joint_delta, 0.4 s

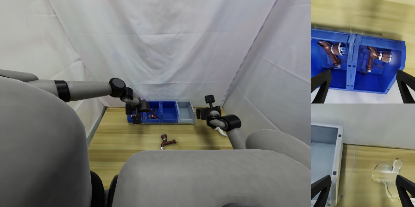R joints 29 35 12 -149 32 58 19, 463 -269 134, 80 -13 -59, -2 -98 19, 89. L joints -64 61 -77 -112 -49 -28 -54, 434 163 152, 20 0 -98, -13 99 -2, 89. Torso joints 630. Base. Camera 66 58 617, 69 0 -72, -1 -100 -1

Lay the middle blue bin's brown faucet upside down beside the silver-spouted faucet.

B521502499
